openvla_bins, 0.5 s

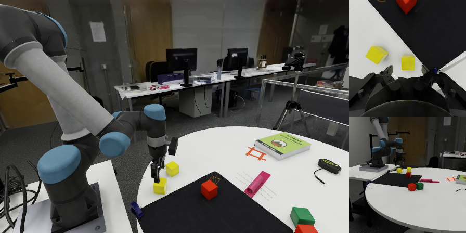R -64 244 725, 3 93 37, -17 37 -91, 85. Camera 588, -3 -93 -38

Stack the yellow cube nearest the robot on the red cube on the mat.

128 164 143 128 129 128 255
